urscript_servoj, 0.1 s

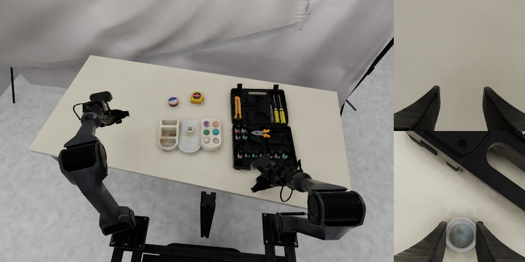R joints 6 81 -13 38 15 -67, 190 -240 20, 28 16 -94, 52 -85 1, 26. L joints 19 105 -72 -1 40 1, 415 386 136, 36 9 -93, 24 -97 0, 39. Camera -132 15 962, 51 1 -86, 0 -100 -2
servoj([0.0984, 1.4086, -0.2274, 0.6658, 0.2580, -1.1610]) # right
rq_move(187) # right
servoj([0.3390, 1.8250, -1.2612, -0.0130, 0.6911, 0.0249]) # left
rq_move(155) # left

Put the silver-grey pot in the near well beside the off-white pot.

servoj([0.0996, 1.3960, -0.2322, 0.6365, 0.2727, -1.1294]) # right
rq_move(201) # right
rq_move(153) # left
